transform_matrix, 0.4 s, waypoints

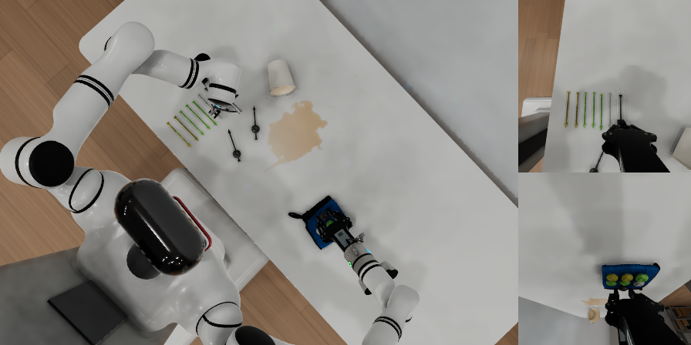R 293 -223 39, 15 70 -70, -98 21 0, 29. L 322 185 19, 1 11 -99, 100 -3 1, 2. Camera 197 -74 1321, 5 5 -100, 69 -72 0
right matrix: -0.141 -0.978 0.151 0.293 -0.684 0.207 0.700 -0.223 -0.716 -0.005 -0.698 0.039; gripper: 0.029
left matrix: 0.028 1.000 0.013 0.322 0.994 -0.030 0.106 0.185 0.106 0.010 -0.994 0.019; gripper: 0.002

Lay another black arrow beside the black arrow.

right matrix: -0.142 -0.978 0.151 0.292 -0.684 0.207 0.700 -0.223 -0.716 -0.004 -0.698 0.039; gripper: 0.028
left matrix: 0.029 1.000 0.007 0.318 0.994 -0.029 0.109 0.188 0.109 0.003 -0.994 0.014; gripper: 0.013
